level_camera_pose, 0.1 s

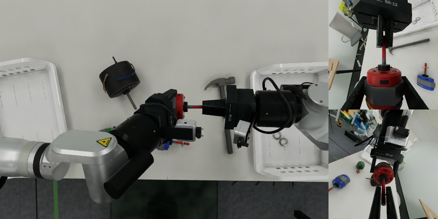R 101 590 12, -98 17 2, -10 -68 73, 8. L 13 599 10, 54 72 44, 8 48 -88, 70. Camera 896, -1 100 1, 100 1 0
R525647253402517502490432573008 L503650253554572544508548412070

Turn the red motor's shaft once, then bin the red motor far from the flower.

R525647253401517502496470595000 L504650252554566553510558419055
